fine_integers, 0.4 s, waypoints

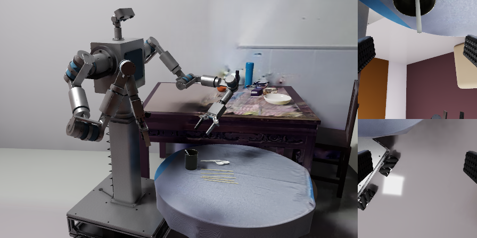R 348 -398 351, 22 4 -97, 58 -81 10, 93. L 451 122 221, -39 -67 -63, 86 -50 0, 91. Camera 949 -1612 960, -32 88 -34, 94 34 0
34800,-39809,35095,29355,9588,3464,9264,45073,12166,22061,21760,12469,-10277,9136

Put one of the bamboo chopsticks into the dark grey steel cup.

34816,-39788,35117,29361,9588,3478,9264,43956,14751,12886,25889,12255,-7229,9336
